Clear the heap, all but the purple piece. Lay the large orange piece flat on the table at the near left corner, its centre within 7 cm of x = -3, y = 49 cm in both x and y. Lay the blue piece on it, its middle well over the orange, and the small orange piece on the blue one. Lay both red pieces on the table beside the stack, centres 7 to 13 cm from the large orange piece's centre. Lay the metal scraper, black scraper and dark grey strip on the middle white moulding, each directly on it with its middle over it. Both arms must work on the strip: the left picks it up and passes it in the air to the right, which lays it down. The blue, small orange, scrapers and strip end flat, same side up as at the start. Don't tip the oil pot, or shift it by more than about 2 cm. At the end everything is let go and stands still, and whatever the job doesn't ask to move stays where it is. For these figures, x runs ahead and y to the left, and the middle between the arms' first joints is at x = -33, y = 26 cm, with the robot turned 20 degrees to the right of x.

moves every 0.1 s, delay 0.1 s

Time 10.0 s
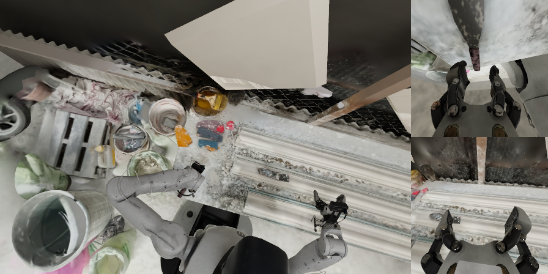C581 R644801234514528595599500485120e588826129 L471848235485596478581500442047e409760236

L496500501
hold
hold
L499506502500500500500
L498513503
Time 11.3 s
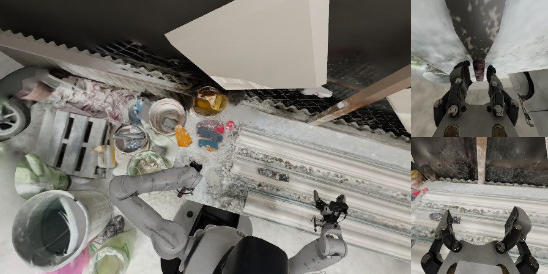C581 R644801234514528595599500485120e588826129 L469859236484596477582500443030e410763236

L500497500500500500476
L500493500500500500476e500492502
L500482500500500500476e497487500
L500474502
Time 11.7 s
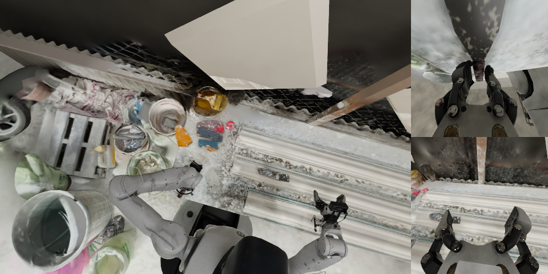C581 R644801234514528595599500485120e588826129 L469857235484596477582499443025e410761236

L501477502
L501483502
L501490501
L501496501
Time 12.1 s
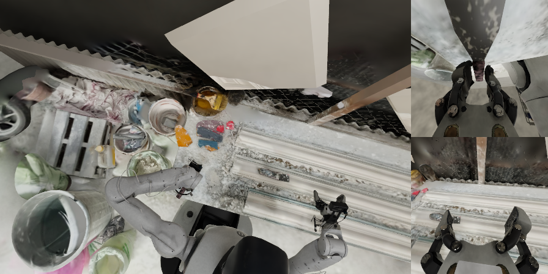C581 R644801234514528595599500485120e588826129 L469849236484596477582500442025e408758235

hold
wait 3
L507499504500504500490
L514499506500508500490
L533498514501519499490
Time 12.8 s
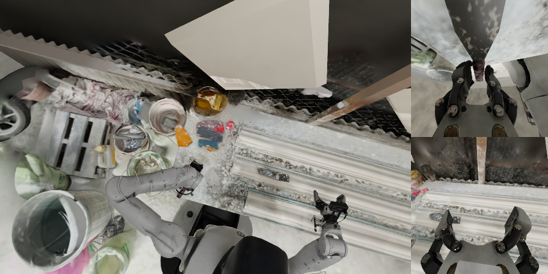C581 R644801234514528595599500485120e588826129 L470848236483596477580500440025e411759238

L547498519501528499490
L557498522500533499490
L559498523500535500490e572493542
L560497525501536500490e575485534
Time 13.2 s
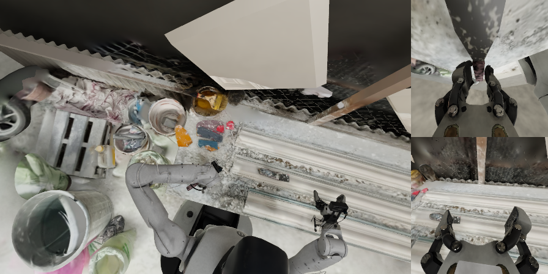C581 R644801234514528595599500485120e588826129 L490847243477596485548498413025e430762251

L559496527502536500490
L560496526501535500490
L560497525501534501490
L560497525501534501490e563487501
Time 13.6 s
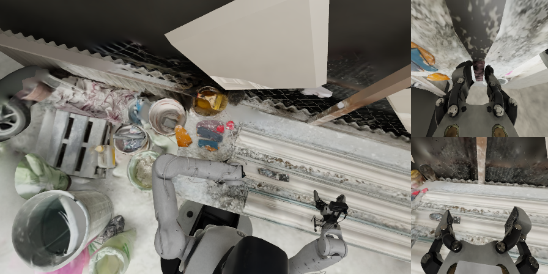C581 R644801234514528595599500485120e588826129 L515846253473596499497498400025e458758261

L560497524501535500490
L555499523501534500490
L550503521501533500490
L534512514501520500490e535495490
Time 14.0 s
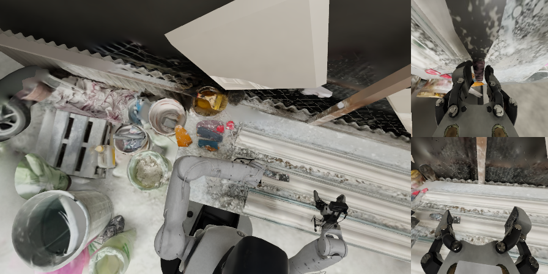C581 R644801234514528595599500485120e588826129 L539845262476596513447499415025e480756259

L521520508500507500490e528496491
L507517507
L501512504
L499507500
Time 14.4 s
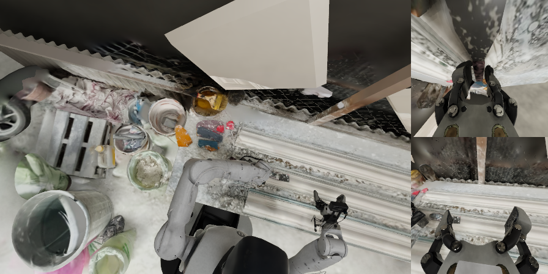C581 R644801234514528595599500485120e588826129 L547851266479596516437499423025e490755256

L500503500e509487497
L500501500500500500516e511483496
L499499504502500501516
L499500502501500501513
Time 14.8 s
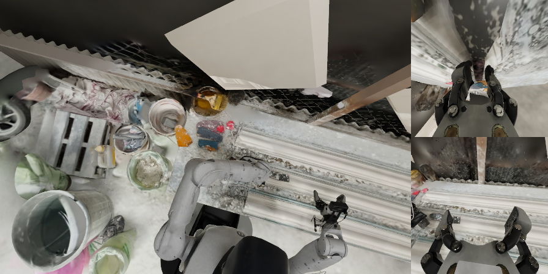C581 R644801234514528595599500485120e588826129 L547853265479596516437499423032e492752256

hold
hold
hold
hold
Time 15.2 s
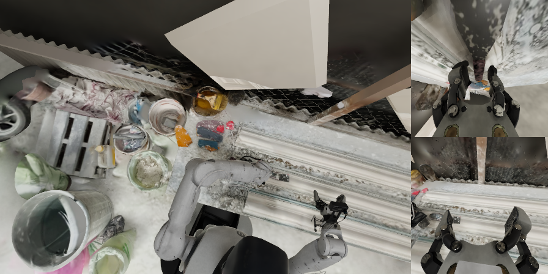C581 R644801234514528595599500485120e588826129 L546853265478596516437499423039e492752255

hold
hold
L500493500
L500486500
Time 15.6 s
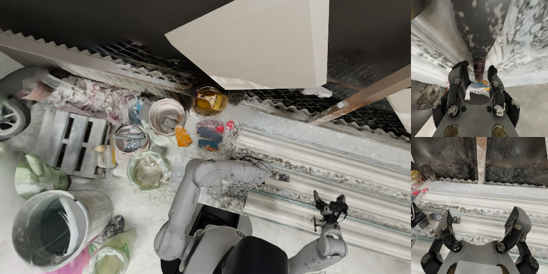C581 R644801234514528595599500485120e588826129 L546852265478596516437499423039e491751256

L483482510498504497507
L466482520495508494507e451477515
L449489529494508493513e432484515
L441497531493508493510
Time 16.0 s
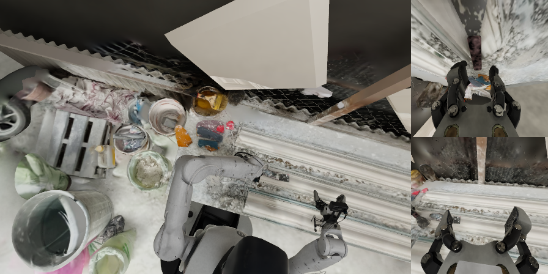C581 R644801234514528595599500485120e588826129 L538846271485598513430499428047e479746259

L436503531492507493512
L437504531493507493508
L438505529493507494512
L440504529492507494509
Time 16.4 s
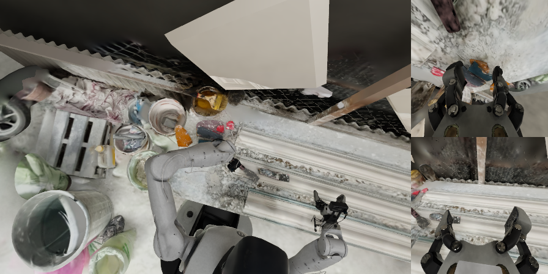C581 R644801234514528595599500485120e588826129 L513847284496600505421500439063e451745260

L438503532492507495512e474480490
L431502537491509495508e479485491
L423503539490510495512e485491493
L417503540489511495509e494497497
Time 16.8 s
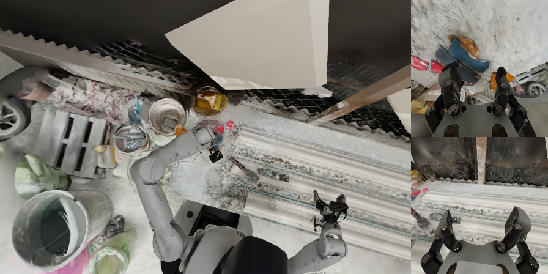C581 R644801234514528595599500485120e588826129 L494848295505600495414502448077e440742257

L416503538489511496511
L418502536489510497507
L440502526493507499505
L466503516498502501500
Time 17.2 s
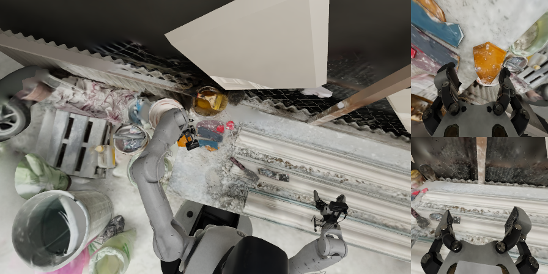C581 R644801234514528595599500485120e588826129 L469849308511597480408503461090e441744257

L490502505
L496502502
hold
hold
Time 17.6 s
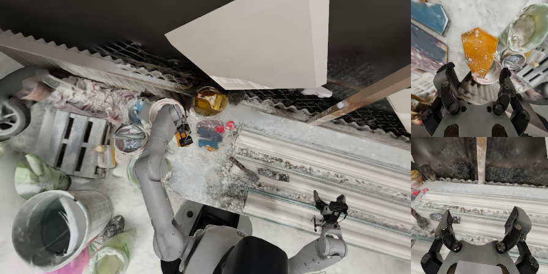C581 R644801234514528595599500485120e588826129 L463850311511597479408502461091e443747258

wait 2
L500507500
L500514500
L501521500
L501525500
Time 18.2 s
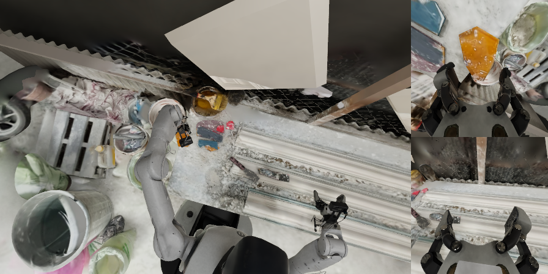C581 R644801234514528595599500485120e588826129 L463853311511597479408502462091e444749259

L500520500
L500512500
L501505501500500500490
L501502500500500500490
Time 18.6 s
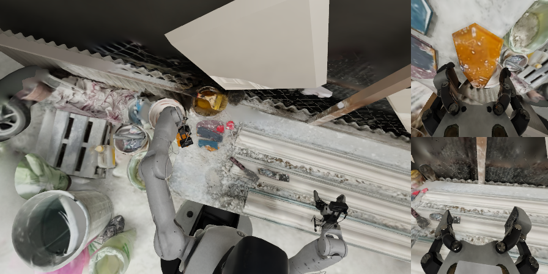C581 R644801234514528595599500485120e588826129 L463860311510597478408501462089e446755259

L501500500500500499460
L501500500500500499460
L500497500500500500460
L500492500500500500460
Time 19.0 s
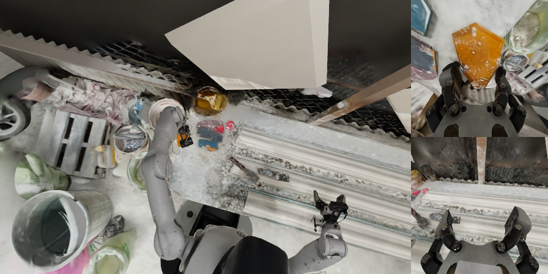C581 R644801234514528595599500485120e588826129 L463860311510597478407502462073e446754259

L500482500500500500460
L499475500
L500477501
L500483500
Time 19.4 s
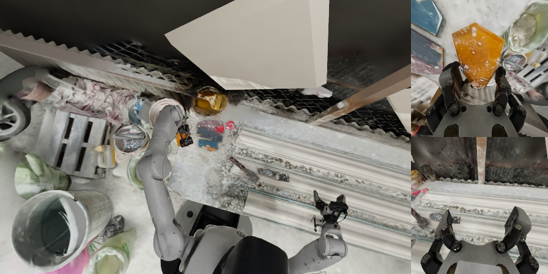C581 R644801234514528595599500485120e588826129 L463853311510597478407501462073e445750259

L499491499
L499497500
hold
hold
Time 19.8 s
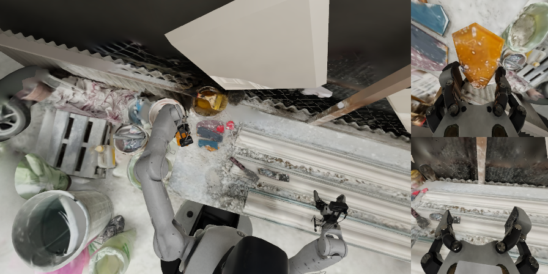C581 R644801234514528595599500485120e588826129 L464850311511597478407502462073e443746258

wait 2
L499500492
L500500485
L504499468500499500490
L507499453
L510498438499499498490
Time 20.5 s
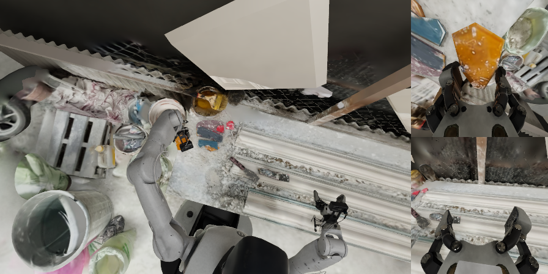C581 R644801234514528595599500485120e588826129 L463851302509597479408500461073e435742255

L511498432
L512498428499499498490
L513497428499498499490
L513502432
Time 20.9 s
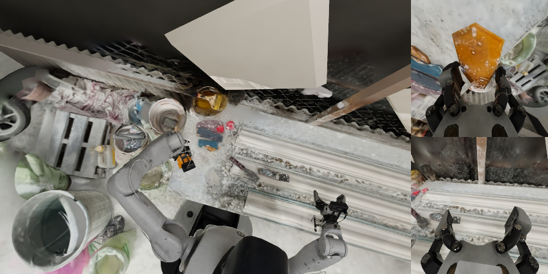C581 R644801234514528595599500485120e588826129 L466851275509597480409500458073e418739244

L512507437499499498490
L508516457
L505523477
L501519491
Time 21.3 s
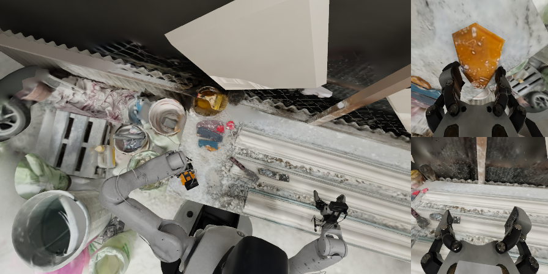C581 R644801234514528595599500485120e588826129 L469855255512597479410501456073e409744236

L499512497e512493512
L500505501e511490510
L498501502
L500500501501501500516
